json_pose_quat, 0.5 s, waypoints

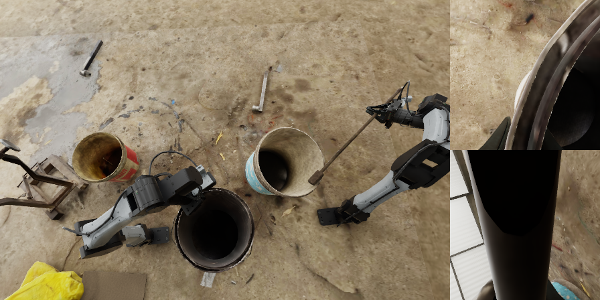R 399 -595 210, 64 66 -40, -41 -15 -90, 12. L 108 128 305, 5 -35 -94, -83 -53 16, 17. Camera 1 -3 1005, 35 4 -93, -10 -99 -8
{"right": {"position": [0.399, -0.595, 0.210], "rotation": [0.525, -0.741, 0.389, -0.154], "gripper": 0.012}, "left": {"position": [0.108, 0.128, 0.305], "rotation": [0.144, 0.870, -0.461, 0.102], "gripper": 0.017}}

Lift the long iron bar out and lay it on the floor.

{"right": {"position": [0.413, -0.632, 0.127], "rotation": [0.482, -0.783, 0.364, -0.148], "gripper": 0.000}, "left": {"position": [0.091, 0.058, 0.313], "rotation": [0.146, 0.877, -0.423, 0.177], "gripper": 0.000}}
